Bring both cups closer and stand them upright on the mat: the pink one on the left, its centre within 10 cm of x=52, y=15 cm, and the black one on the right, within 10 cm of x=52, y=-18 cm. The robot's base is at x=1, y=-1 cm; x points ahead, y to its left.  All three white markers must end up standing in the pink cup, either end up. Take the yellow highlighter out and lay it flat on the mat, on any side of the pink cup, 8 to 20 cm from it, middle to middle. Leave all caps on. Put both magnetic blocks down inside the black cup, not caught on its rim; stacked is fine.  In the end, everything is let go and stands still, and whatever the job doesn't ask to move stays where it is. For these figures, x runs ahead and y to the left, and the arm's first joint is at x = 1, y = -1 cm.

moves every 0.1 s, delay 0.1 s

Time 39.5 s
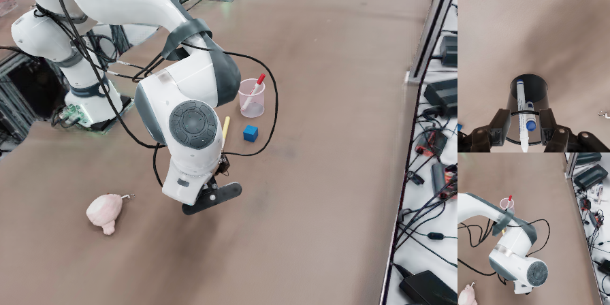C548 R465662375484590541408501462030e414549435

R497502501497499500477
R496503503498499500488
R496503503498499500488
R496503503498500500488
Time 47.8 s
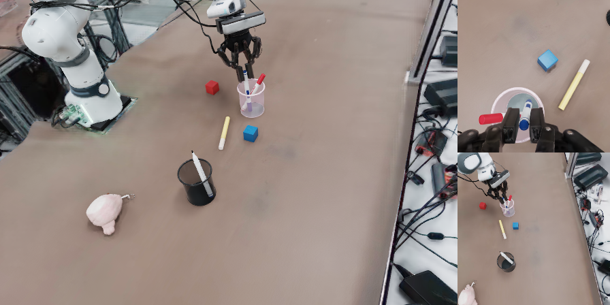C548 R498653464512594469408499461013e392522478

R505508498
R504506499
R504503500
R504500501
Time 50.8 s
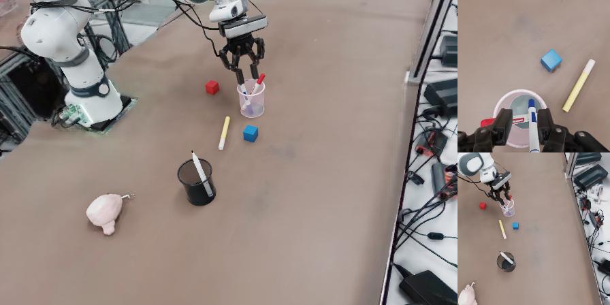C548 R500655464513595470408500461031e393522477

R467476462505497504506
R454481439507495506506
R445487427509494506500
R443491426510494505500
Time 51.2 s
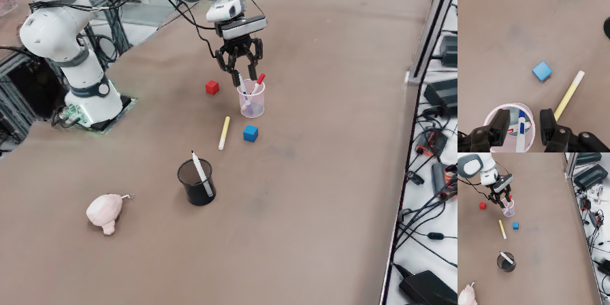C548 R495650453510596473409498459037e389521476

R444493431511493504500
R447495436511493503500
R450495438511493503500
R452495439512493503500
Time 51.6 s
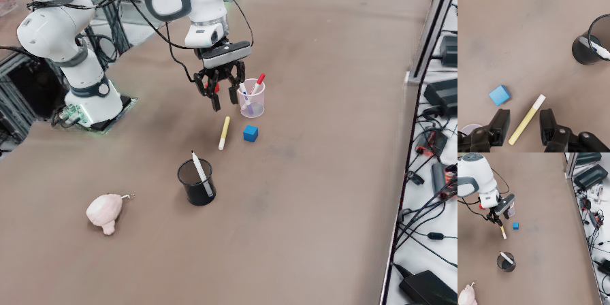C548 R481650427505598482411496454037e383520472

R452495440512493503500
R454494441512492503500
R459494441512493503500
R469495453511493502500
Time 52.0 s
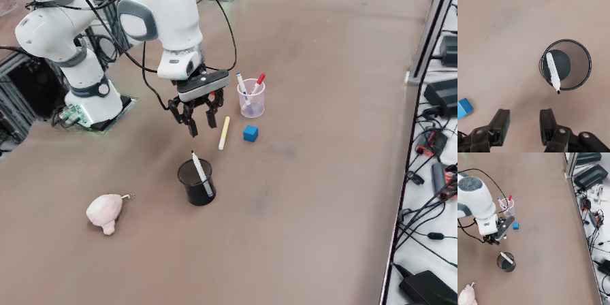C548 R466650405502600491414497449037e381520468

R478499462510494502500
R491501481508496501500
R500502496506497500500
R504502506505497499500
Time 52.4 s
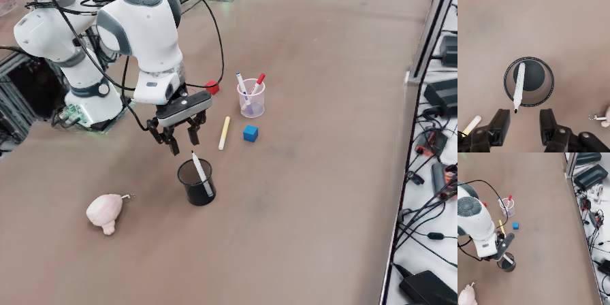C548 R457649391499600496416497446037e381520465

R504500510505498499500
R504499510505498499500
R504498510505498498500
R504498510505498498500
R504498510505498498500
R504498510505498498500
R504498510505498499500
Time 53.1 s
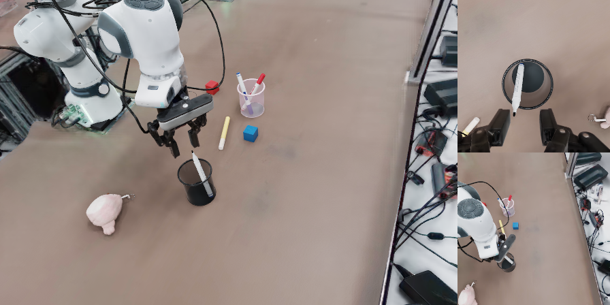C548 R457649391499600497416497446037e383521464

R503498508504498499500
R503498507503498499500
R503499507503498499500
R503499508503498499500
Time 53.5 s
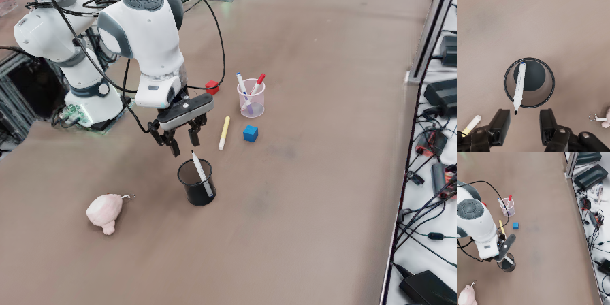C548 R457649391499600498416498445037e383521464

R503499508503498499500
R503499508503499499500
R503499508503499499500
R503499508503499499500
R503499508503499499500
R503499508503499499500
R503499506502498499500
R502499504
hold
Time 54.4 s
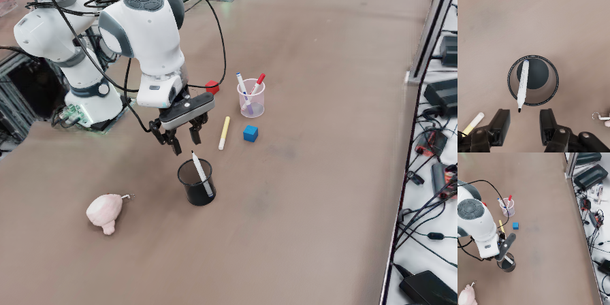C548 R458649393499600500417499445037e383521464

hold
hold
hold
R504507500501505500500
R509516501501510500500
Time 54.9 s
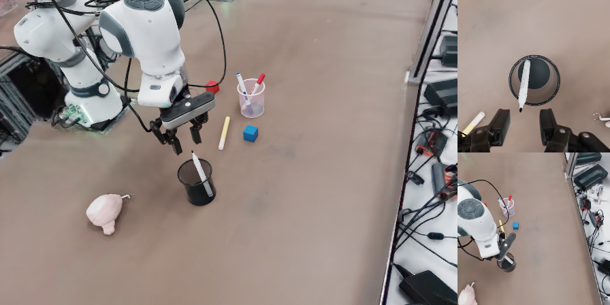C548 R458649393500600500417500444037e383521464

R511525500500511500500
R512532498499511500500
R511535496498509500500
R508534496498506500500
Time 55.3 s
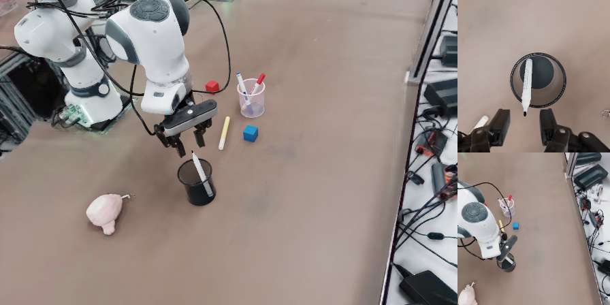C548 R460655395500600502413501450037e387522462

R506528496498505500500
R505522496498504499500
R505513497498504499500
R505507498498503499500
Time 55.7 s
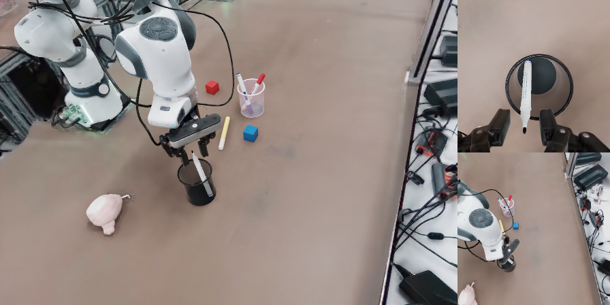C548 R461662394499600502412500452037e392524460

R504507498498503499464
R504507498498503499464
R504507498498503499464
R502510501499503500476
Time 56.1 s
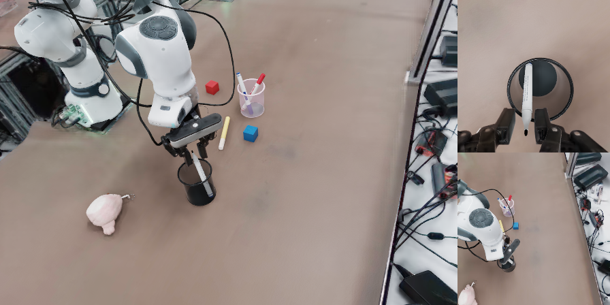C548 R462661393500600501412501452018e392524460

R499511501499503500488
R499511501499503500489
R499511501499503500489
R499511501
R499511501
R499511501
R499511501
R498498502
R497486504
R495467507
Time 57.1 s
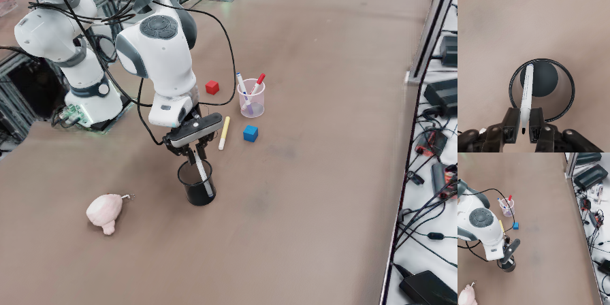C548 R462661393500600501412501453012e391524460

R493448509
R491431511
R488421511
R487420512
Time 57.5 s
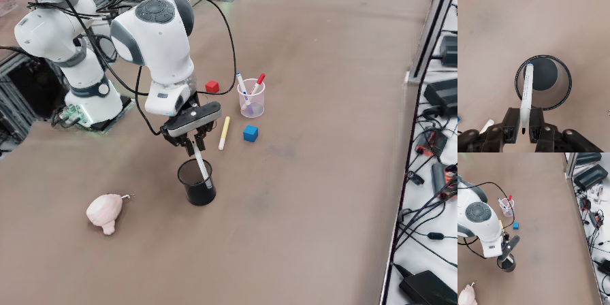C548 R462651395500600503411502454012e386522463

R486422513497500501490
R492431523497496503490
R498438533497492505490
R509457549498485507490
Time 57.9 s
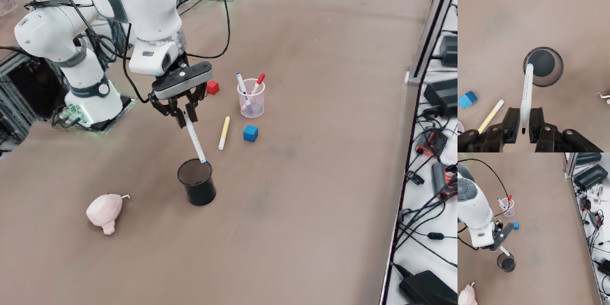C548 R461631400501600504413503451012e375519469

R518472560498480509490
R524487566499475510490
R526496567499473510490
R527500564500471510490
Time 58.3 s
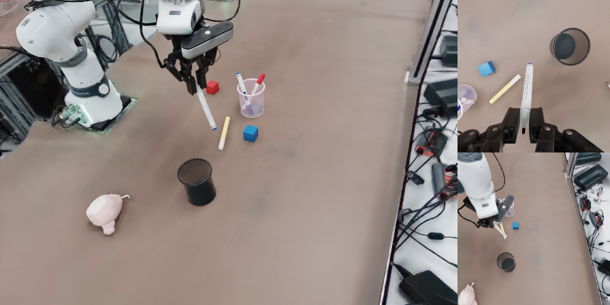C548 R469623421494600506424499435012e374518473

R529502560501471510490
R532503559503471510490
R535504559504471510490
R536504560506473510490
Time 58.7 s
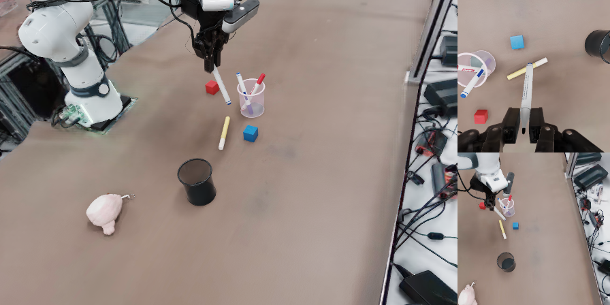C548 R477624443483598506447496415012e380519474

R537503561507474509490
R532502550506478508490
R527501539505482506490
R517498520503489504490
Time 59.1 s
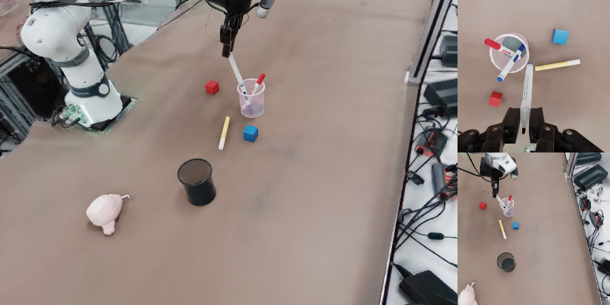C548 R487626462473596507471499404012e392522475

R510496506502494502490
R504494498
R501493495
R500493495
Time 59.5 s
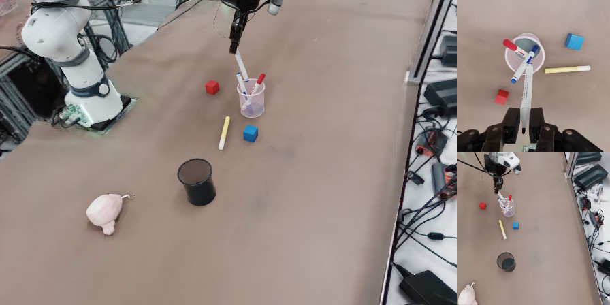C548 R491627467471595507478500403012e398524475

R500494495
R500494496
R499494495
R499494495
R499494495
R499495495
R500495495
R500495496
R500496496
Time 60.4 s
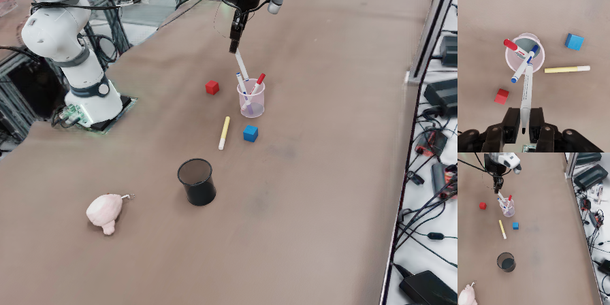C548 R491627467471595507478500402012e398524475

R499496496
R499496496
R499496496
R499496496
R500496496
R500497496
R500498497
R499499498
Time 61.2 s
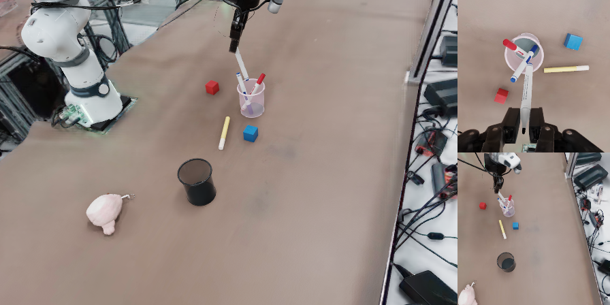C548 R491626466471595507478500402012e398524475

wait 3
R499499498500496500490
R499499497500491500490
R499502496500487500490
R500505495499484501490
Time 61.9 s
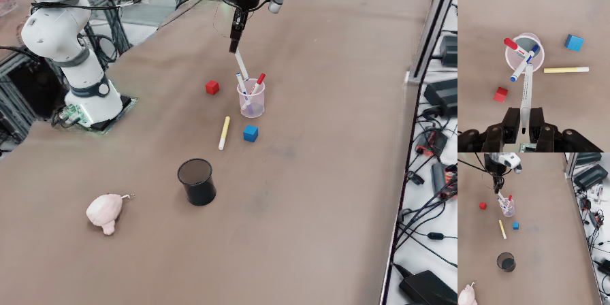C548 R490626466470595507483502402012e398524475

R503514494498488501490
R506523493497492501490
R509530492496495500490
R512534491496497500490
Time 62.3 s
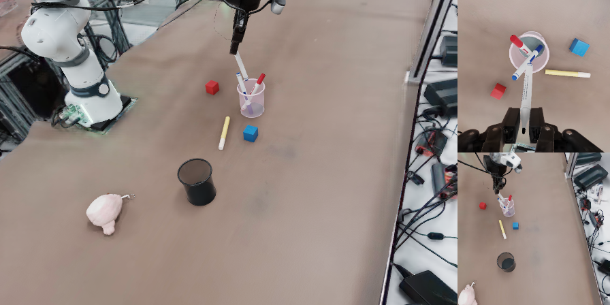C548 R490628466469595506492504400012e399525475

R513535491496497499490
R513535491496498499490
R513536491496498499490
R513537492496498498490
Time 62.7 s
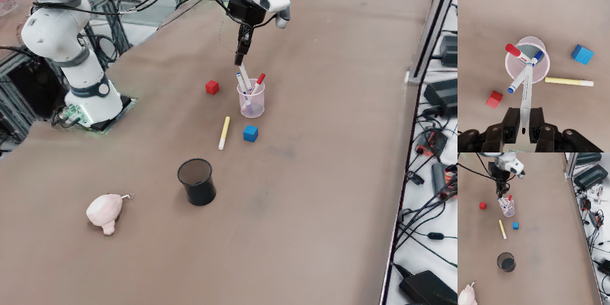C548 R493638465468595506493504400012e405527474

R513540492496498498490
R513542492496498498490
R511539492496498499490
R509536492496498499490
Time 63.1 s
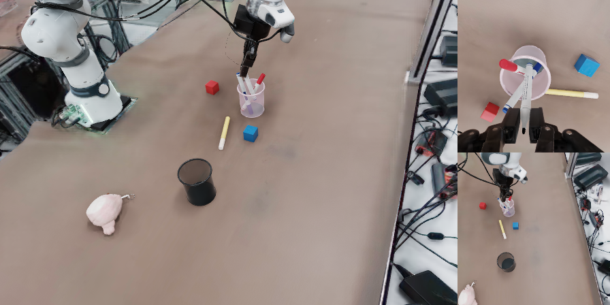C548 R496648465468595506493504400012e410530473

R508529493496498499490
R507523493496498498490
R506514493496498498490
R505508494496498498490
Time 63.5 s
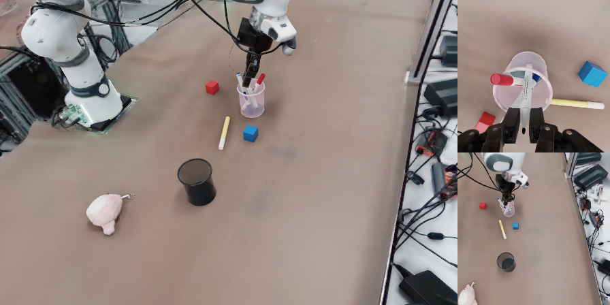C548 R497656465468594506493504400012e414533472

R505504494496498498490
R505503494496498498490
R505503494496498498490
R505503494496498498490
R504503494496498498490
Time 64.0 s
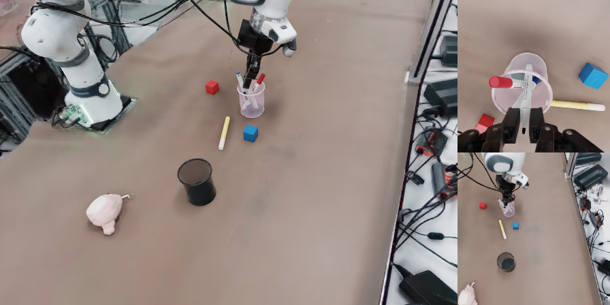C548 R497657464468595505494503400012e415534472

R503503496497499499490
R501503498
R501503499
R501503499
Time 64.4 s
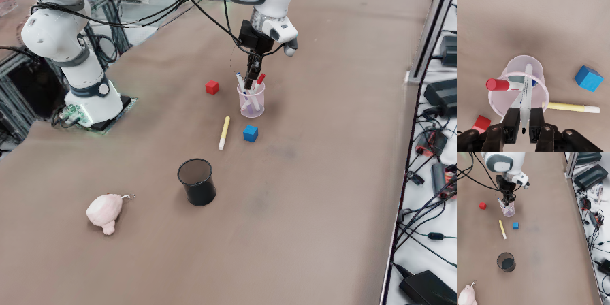C548 R498657463469595503496502400012e415534472

R501503499
R501503499
R501503499
R501502499
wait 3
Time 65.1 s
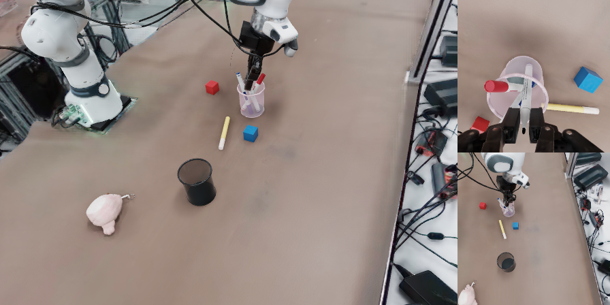C548 R498658463469595502496501400012e415534472

hold
R500500500499501499519
R500500500499501499519
R499500500500501500519
R498500501500500500512
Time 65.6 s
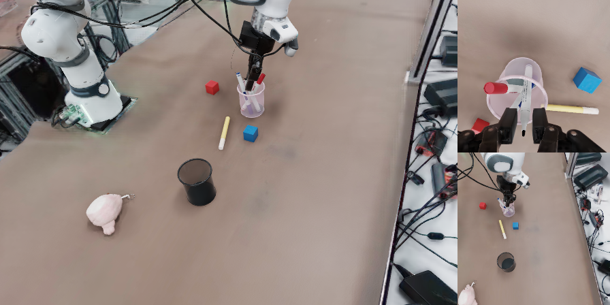C548 R499658463469595502495500400024e415534472

R498500501
R498500501
R498500500
R498500500
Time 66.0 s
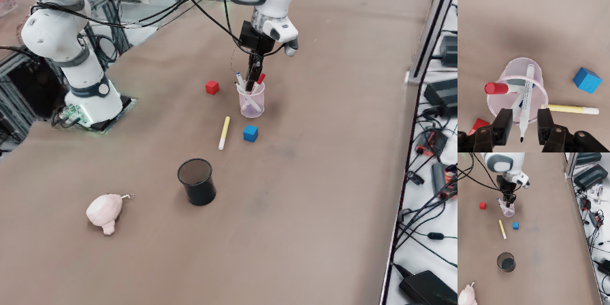C548 R499658463469595502495500400031e415534472

R498500500
R498500500
R498500500
R498500500
R500487500
R503475500
R493465511498506497530
R482458522497512495530
R461467540495519491529
R442481553494524488519
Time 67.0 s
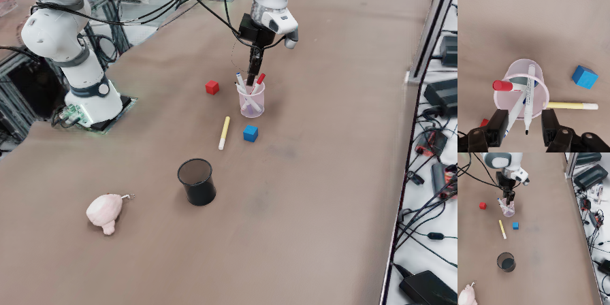C548 R499652465473596501488498401046e411531473

R430494562495528485510
R422501565496530484500
R423507562498530484500
R426510557500530484500
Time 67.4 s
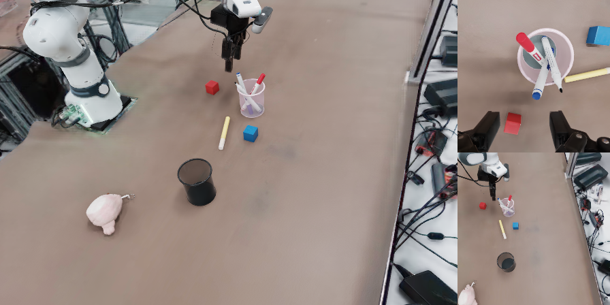C548 R485652483485599498462493408061e393522479

R442520542501524487500
R456530529502518490500
R474534515503511494500
R487536508503507497500
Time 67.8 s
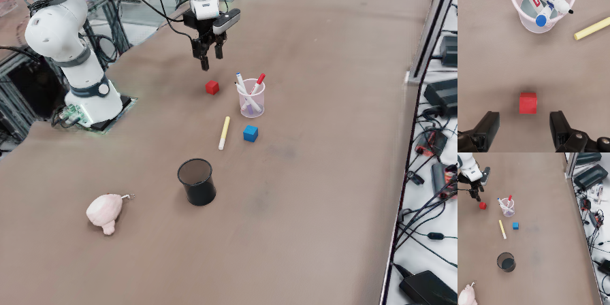C548 R469660496498600498443497418061e378518483

R496523505503505499500
R501514505503504500500
R504506505502503500500
R504502504502503500500
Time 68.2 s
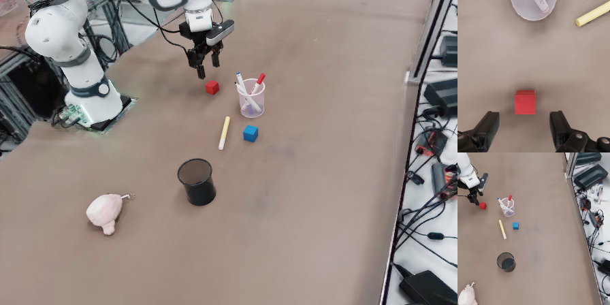C548 R466667496500600499440499420061e380519483

R504500504
R504499504
R504499504
R504499504
R504499504
R504499504
R504499504
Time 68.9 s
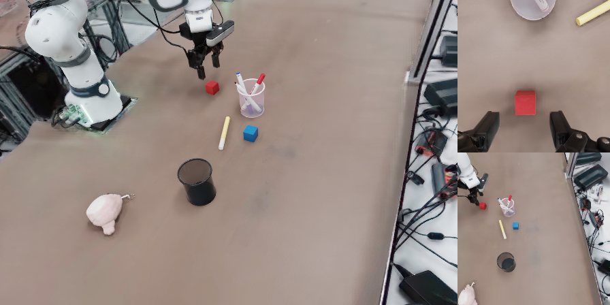C548 R466667497500600499440499420061e381519483

R504500503
R503500503
R501501502
R500501502
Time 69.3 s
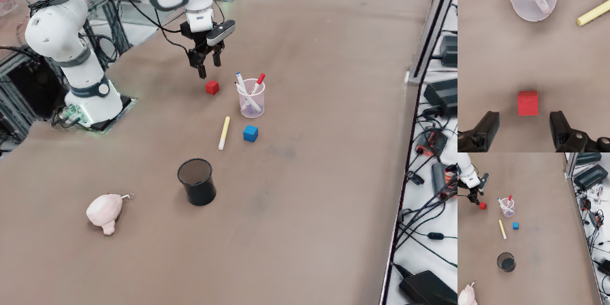C548 R467667497500600500438500421061e381519483

R500501502
R500501502
R500501502
R500501502
R500501502
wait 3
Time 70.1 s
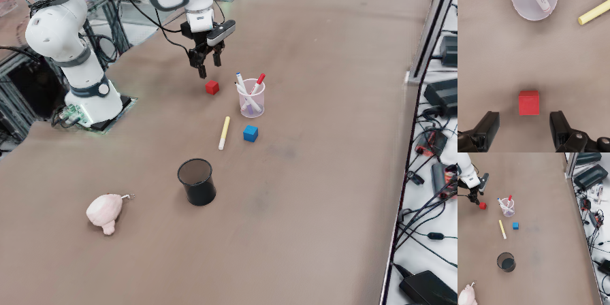C548 R467667497500600500438500421061e381519483

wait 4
R499511499
R498522498
R498531498500498500500
R498537497
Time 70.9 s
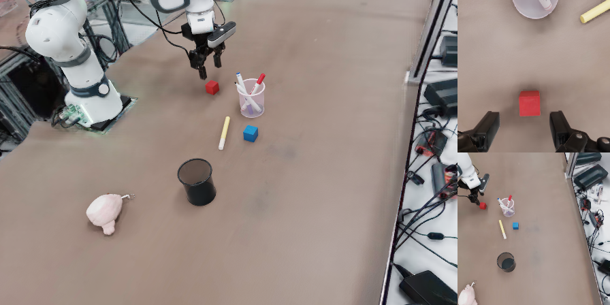C548 R467669498500600501438500422061e384520483

R497534497
R496528496
R497517496
R498508496
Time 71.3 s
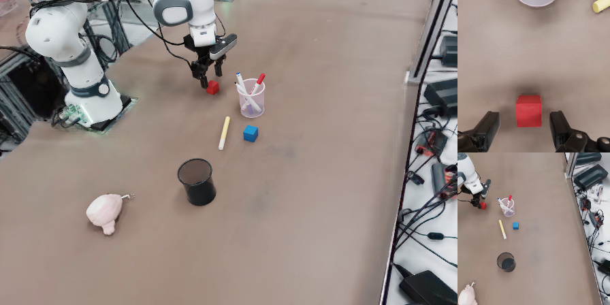C548 R466679498498600502439501421061e393522482

R499501496
R500499496498500498500
R500498496498500498500
R500498496498500498500
R500498496
R500498496
R500498496
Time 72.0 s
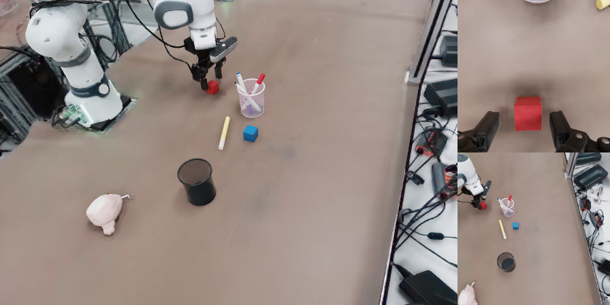C548 R466681498498600502439501421061e395523482

R499499496
R498499497
R497499497
R497499497
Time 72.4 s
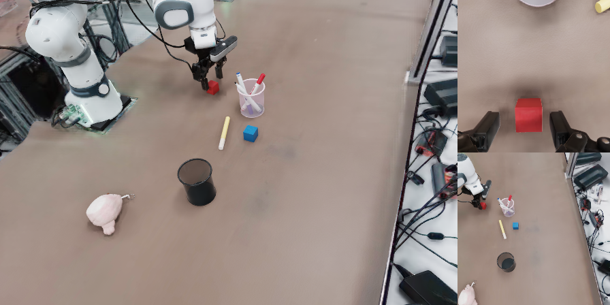C548 R467680498499600501439500421061e395523482

R497499497
R497499497
R497499497
R497499497
R498498498
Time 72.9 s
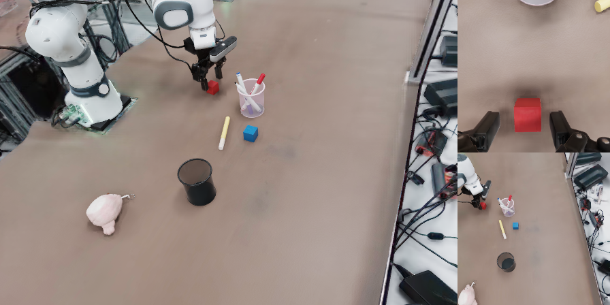C548 R466681498499600501439500421061e395523482

R499497498
R500497499
R500497499
R500497499
R500497499
R500497499
R500497499
R500497499500500500460
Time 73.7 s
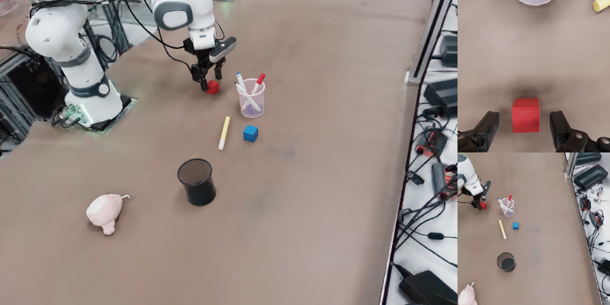C548 R466681497499600501439500421061e395523482

R500497500500500500460
R499497500500499500460
R499498501500499500460
R498498501500499500465
